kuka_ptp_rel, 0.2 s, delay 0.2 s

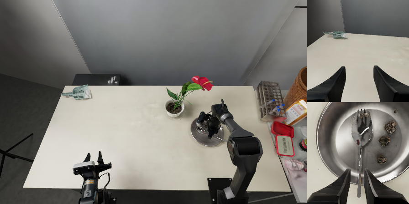R joints 14 112 -74 -4 62 -55, 345 -290 70, -5 -11 -99, 88 -48 1, 21. L joints 17 1 -2 1 21 -3, 173 326 179, 95 16 -27, 17 -98 2, 46. Camera -83 31 1001, 56 2 -83, 1 -100 -2

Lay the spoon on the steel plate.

R: PTP_REL {A1 0.07, A2 -1.98, A3 0.86, A4 -0.01, A5 1.02, A6 0.09}
R: GRIP(21.8)
L: GRIP(45.7)
